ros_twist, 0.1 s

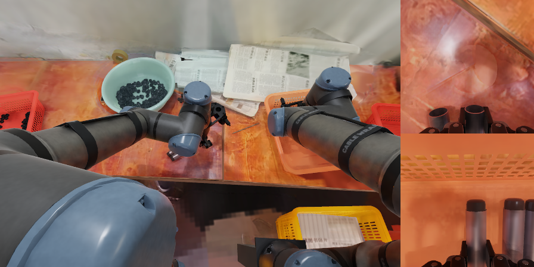R 465 -354 25, 1 -6 -100, 99 14 0, 23. L 411 27 17, 0 0 -100, -81 -58 0, 22. Camera 74 -2 750, 46 4 -89, 5 -100 -2

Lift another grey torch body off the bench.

right_twist: {linear: {x: -0.005, y: 0.001, z: -0.001}, angular: {x: 0.00, y: 0.00, z: 0.00}}
right_gripper: {position: 0.038}
left_twist: {linear: {x: 0.000, y: 0.000, z: 0.000}, angular: {x: 0.00, y: 0.00, z: 0.00}}
left_gripper: {position: 0.000}
